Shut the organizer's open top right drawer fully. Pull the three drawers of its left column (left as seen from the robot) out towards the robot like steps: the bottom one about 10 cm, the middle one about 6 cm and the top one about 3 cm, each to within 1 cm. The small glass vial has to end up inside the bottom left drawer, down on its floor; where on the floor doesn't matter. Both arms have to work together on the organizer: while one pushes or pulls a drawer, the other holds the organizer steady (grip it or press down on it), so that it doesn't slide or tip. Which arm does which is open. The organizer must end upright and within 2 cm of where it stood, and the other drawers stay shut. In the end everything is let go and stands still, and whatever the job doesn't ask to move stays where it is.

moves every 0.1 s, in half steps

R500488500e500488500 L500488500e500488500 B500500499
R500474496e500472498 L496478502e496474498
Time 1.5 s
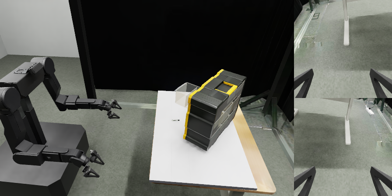C535 R434769452583553484490486401099e316745457 L448768590584554503493515401099e332744606

R500460496e500458496 L496464502e496460498
R498448496e500446498 L498450500e498448498
R500440498e500438498 L498440500e498438498
R500432498e500430498 L498432500e498432498
R500422498e500422498 L498426502e498424498
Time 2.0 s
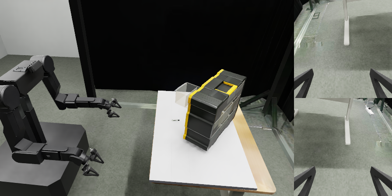C535 R434765452582554484490486401099e316742457 L448765590584555503493515401099e332741606

R502416502e500416500 L500418502e498416498
R502414500e500408500 L500416504e498408498
R502416496e500400500 L503416506e498400498
R501414494e498392502 L502416504e498392496
R503414494e498384504 L500416502e495386494
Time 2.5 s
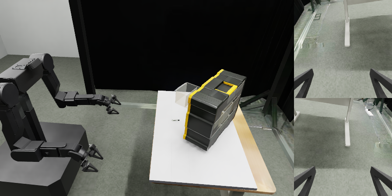C535 R433757453582554484490487401099e316738456 L448756590583555503494515401099e332737607

R504412496e499376506 L502414500e495378492
R505412493e499370508 L502412500e495370489
R505422493e499376510 L504428500e494378487
R506436495e499382512 L504440500e494384485
R504434496e497374512 L502438502e494376483
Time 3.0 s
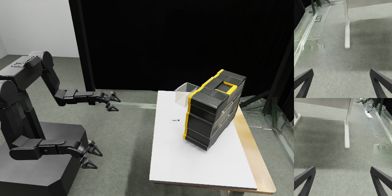C535 R434750453583554484490486401099e316734456 L448750590584554503494515401099e332733607

R504442496e499380512 L502444500e494382483
R504434496e497372512 L502436502e494374483
R503440494e497378512 L502444502e494380485
R503430494e497370512 L502434502e494372483
R503438494e498378514 L502442500e494378483
